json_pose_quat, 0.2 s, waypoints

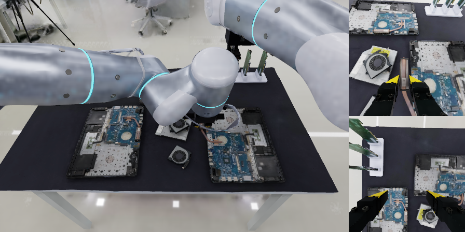R 786 -214 207, 0 0 -100, -100 3 0, 83. L 594 -90 82, 35 -3 -94, -7 -100 0, 19. Camera 110 11 679, 67 0 -74, -4 -100 -3
{"right": {"position": [0.786, -0.214, 0.207], "rotation": [0.000, 0.696, -0.718, 0.002], "gripper": 0.083}, "left": {"position": [0.594, -0.090, 0.082], "rotation": [0.008, 0.984, -0.036, 0.176], "gripper": 0.019}}

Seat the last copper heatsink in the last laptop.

{"right": {"position": [0.786, -0.213, 0.207], "rotation": [0.001, 0.697, -0.718, 0.001], "gripper": 0.085}, "left": {"position": [0.573, -0.103, 0.076], "rotation": [0.005, 0.984, -0.036, 0.176], "gripper": 0.000}}
